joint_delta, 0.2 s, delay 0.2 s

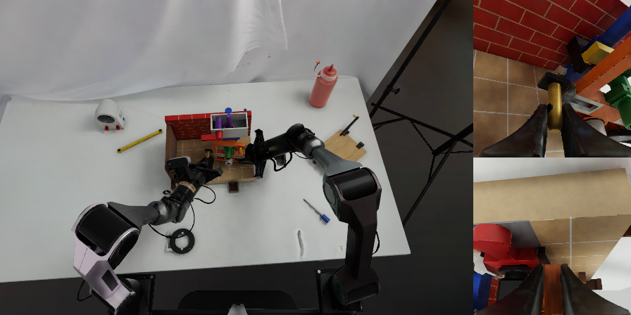R joints 18 124 -80 60 51 69, 393 -35 72, 5 71 -70, -100 6 0, 13. L joints -35 109 -35 -14 -44 -31, 378 77 101, 83 -38 -41, -13 -84 53, 11. Camera -7 -10 940, 42 0 -91, -3 -100 -1

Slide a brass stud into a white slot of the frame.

R500500500500500500487 L502499500506510499489
